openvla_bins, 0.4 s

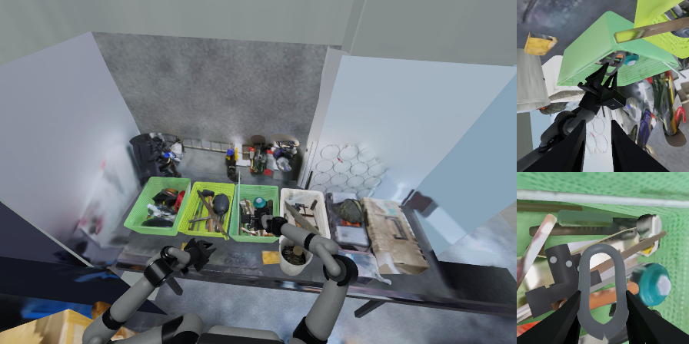R -13 238 1104, -40 17 90, 2 -98 19, 34. L -183 298 844, 50 1 87, -64 -67 37, 21. Camera 1044, 2 -70 -71

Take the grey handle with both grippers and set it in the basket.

127 134 133 128 128 128 0 128 128 128 128 128 128 65
